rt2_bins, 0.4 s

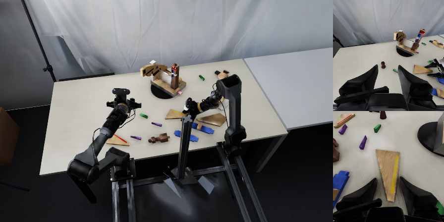R 279 -102 12, 25 65 -72, 93 -36 -1, 58. L 244 219 266, 84 -17 -51, -21 -98 -3, 48. Camera -560 166 1146, 62 -12 -78, -18 -98 0

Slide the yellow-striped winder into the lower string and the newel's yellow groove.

0 128 128 128 128 128 128 103 128 128 128 128 128 128 130
